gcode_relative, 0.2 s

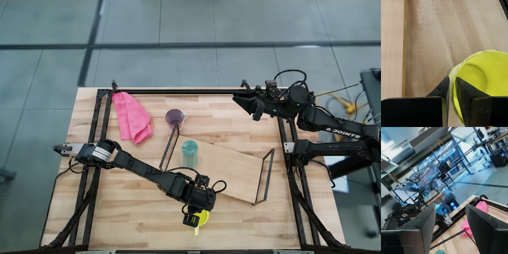R 113 -141 370, 29 95 6, 79 -20 -58, 36. L -201 -31 79, -12 -40 -91, -96 29 0, 7. Camera -303 13 1038, 42 0 -91, 0 -100 0

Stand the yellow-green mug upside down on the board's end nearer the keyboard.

T1 G91 G1 X-3.0 Y1.7 Z-2.1 A-1.7 B-1.9 C1.3 S42.5
T2 G91 G1 X0.6 Y-0.2 Z3.5 A0.0 B0.0 C0.0 S0.0
